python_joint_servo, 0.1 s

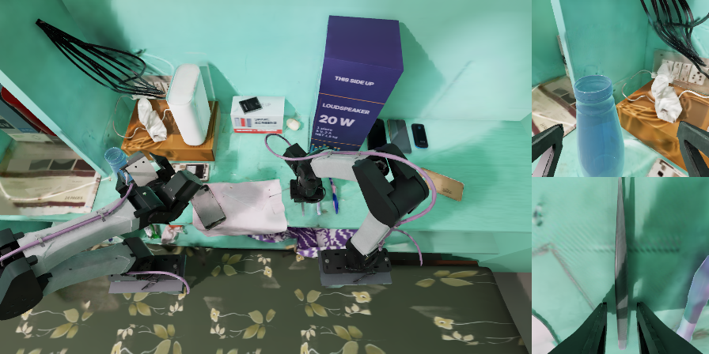R joints 33 96 46 -40 0 35, 210 -175 13, -1 0 -100, -4 -100 0, 23. L joints -48 57 30 -38 -84 -65, 232 302 226, 77 63 -10, 63 -78 0, 89. Camera -156 -25 875, 47 -3 -88, -3 -100 1
right.servo_j([0.573, 1.683, 0.798, -0.691, 0.000, 0.610])
right.gripper.move(0.023)
left.servo_j([-0.843, 0.989, 0.527, -0.664, -1.463, -1.128])
left.gripper.move(0.089)

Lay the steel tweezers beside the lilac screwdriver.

right.servo_j([0.598, 1.564, 0.890, -0.889, 0.014, 0.634])
right.gripper.move(0.036)
